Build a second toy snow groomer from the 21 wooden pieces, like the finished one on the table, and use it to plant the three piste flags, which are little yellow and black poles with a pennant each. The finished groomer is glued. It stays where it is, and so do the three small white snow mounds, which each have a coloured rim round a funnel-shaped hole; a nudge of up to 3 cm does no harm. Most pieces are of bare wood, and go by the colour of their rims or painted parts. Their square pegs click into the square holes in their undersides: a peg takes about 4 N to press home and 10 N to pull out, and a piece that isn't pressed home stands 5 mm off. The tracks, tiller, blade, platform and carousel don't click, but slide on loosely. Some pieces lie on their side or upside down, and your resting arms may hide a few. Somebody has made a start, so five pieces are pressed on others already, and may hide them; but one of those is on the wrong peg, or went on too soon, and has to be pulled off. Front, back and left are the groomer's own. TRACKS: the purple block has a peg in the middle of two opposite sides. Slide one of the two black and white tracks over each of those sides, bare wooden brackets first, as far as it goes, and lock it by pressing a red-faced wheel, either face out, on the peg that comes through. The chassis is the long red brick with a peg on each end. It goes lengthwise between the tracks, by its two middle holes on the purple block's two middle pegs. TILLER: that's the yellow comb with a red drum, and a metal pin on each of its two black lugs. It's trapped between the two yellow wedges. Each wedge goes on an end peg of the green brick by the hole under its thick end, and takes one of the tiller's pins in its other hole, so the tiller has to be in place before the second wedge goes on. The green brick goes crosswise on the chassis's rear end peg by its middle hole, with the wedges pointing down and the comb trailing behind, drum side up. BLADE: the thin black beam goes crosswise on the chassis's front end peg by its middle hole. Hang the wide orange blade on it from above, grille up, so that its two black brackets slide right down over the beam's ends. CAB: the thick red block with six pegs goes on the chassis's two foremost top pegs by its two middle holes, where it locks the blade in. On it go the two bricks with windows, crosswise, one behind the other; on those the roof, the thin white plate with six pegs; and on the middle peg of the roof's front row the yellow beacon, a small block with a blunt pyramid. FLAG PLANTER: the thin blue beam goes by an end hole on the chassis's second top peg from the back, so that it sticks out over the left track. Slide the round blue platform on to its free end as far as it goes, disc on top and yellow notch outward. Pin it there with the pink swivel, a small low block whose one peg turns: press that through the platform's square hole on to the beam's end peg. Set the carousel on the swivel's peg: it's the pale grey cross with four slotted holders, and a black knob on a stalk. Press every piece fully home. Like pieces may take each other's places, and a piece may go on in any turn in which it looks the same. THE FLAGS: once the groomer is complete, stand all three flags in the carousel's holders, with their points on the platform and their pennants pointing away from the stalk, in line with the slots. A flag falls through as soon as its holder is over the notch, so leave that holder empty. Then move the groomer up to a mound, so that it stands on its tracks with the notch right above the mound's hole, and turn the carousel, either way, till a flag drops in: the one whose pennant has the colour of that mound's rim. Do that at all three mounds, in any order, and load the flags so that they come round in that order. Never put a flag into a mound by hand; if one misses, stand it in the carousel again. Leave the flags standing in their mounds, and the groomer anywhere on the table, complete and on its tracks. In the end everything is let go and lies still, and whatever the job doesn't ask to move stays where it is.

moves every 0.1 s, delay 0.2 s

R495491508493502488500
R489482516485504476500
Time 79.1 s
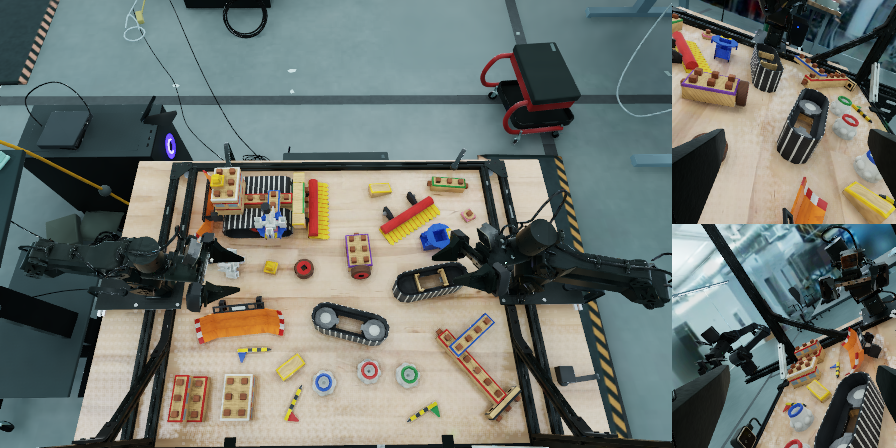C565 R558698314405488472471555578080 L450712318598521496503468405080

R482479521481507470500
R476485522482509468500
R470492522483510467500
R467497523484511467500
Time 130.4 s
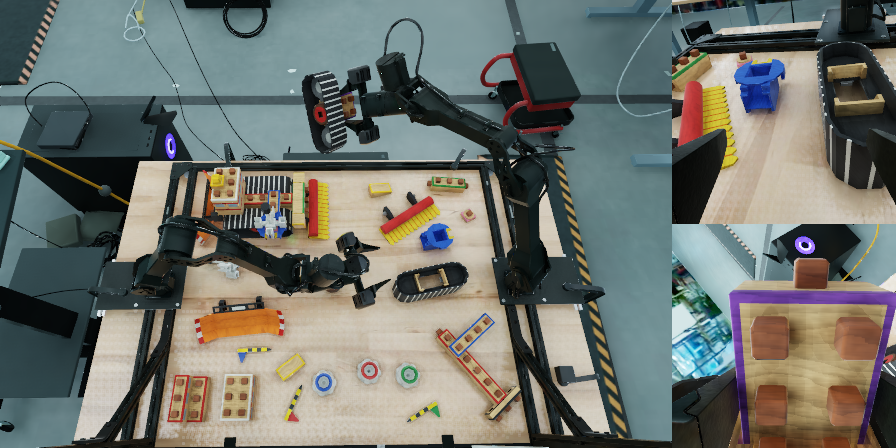C565 R505696423421551536518573435063 L532733328591531529525514404079

L511516482494504496500
L508508493497502498500
L503502498
hold
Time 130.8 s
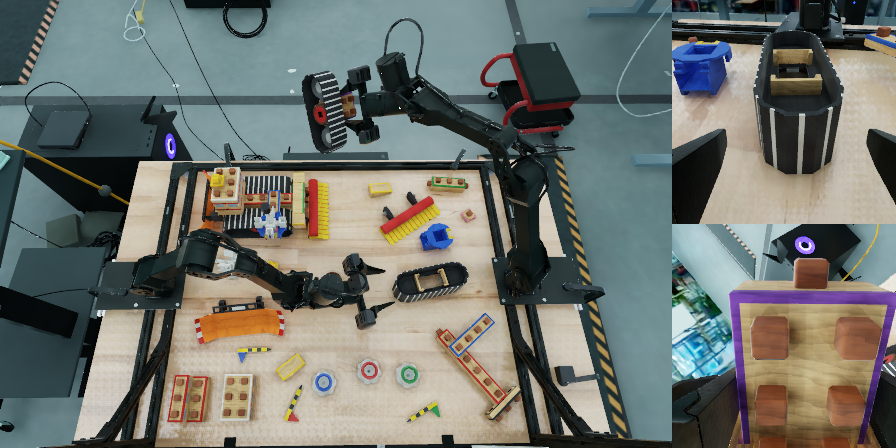C565 R505696423421551535518573435063 L536741318594527520520502402079

hold
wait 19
L511502502
L522504504499500499500
L526505506
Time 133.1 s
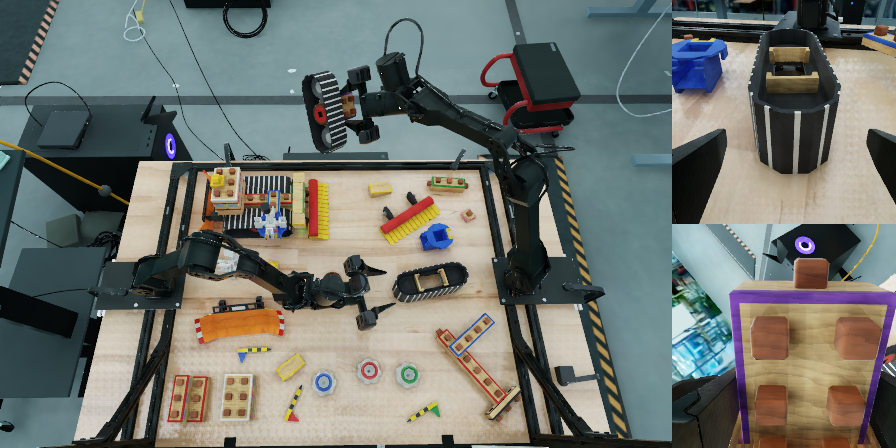C565 R505696423421551535518573435063 L537742318594527519520501402079

L524506506
L520505505
L517504503
L513503503
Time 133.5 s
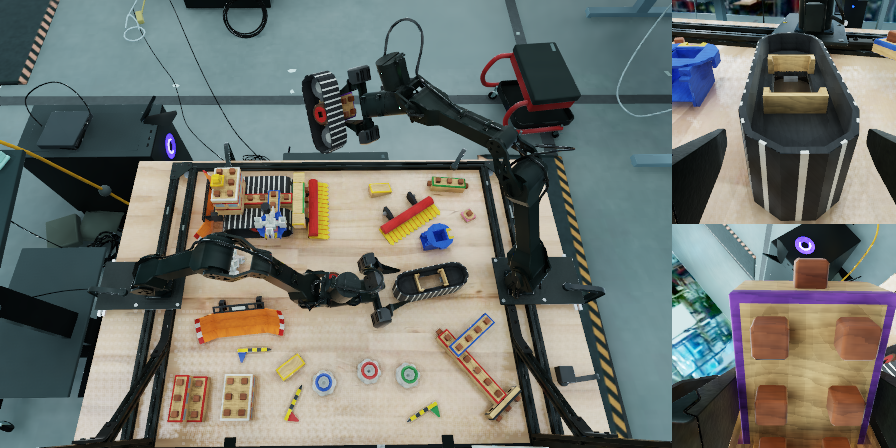C565 R505696423421551535518573435063 L547744320595526519520500402079

L510502502
L505502501
L501502500
L500502500500500500460
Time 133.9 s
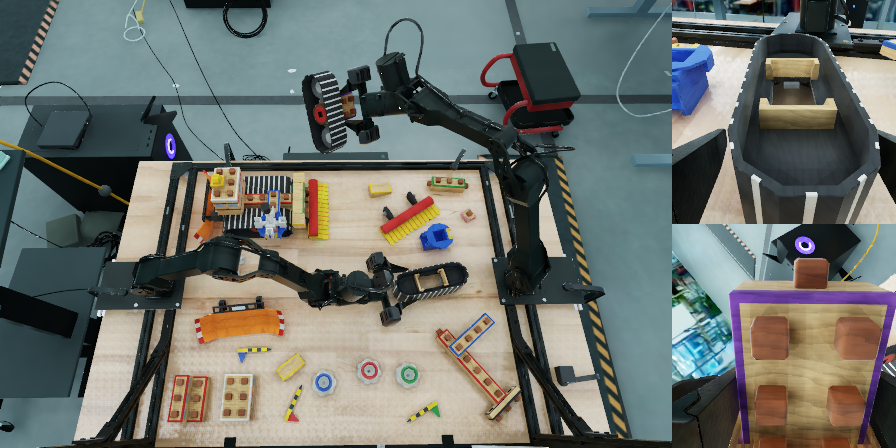C565 R505696423421551535518573435063 L551745321595526519520500402079

L500501500500500500460
L500500500500500500460
L500501500500500500460
L500500500500500500460
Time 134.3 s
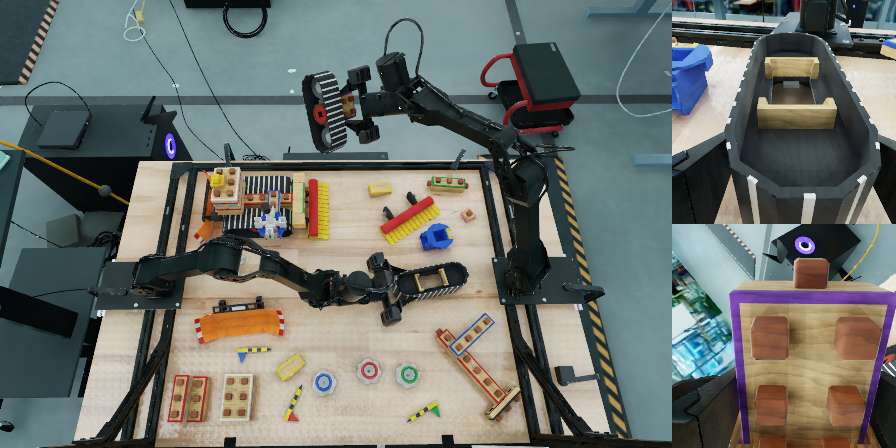C565 R505696423421551535518573435063 L551745321595526519520500402067

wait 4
L500493500
L500485500
L499475501
L499465501501499499490
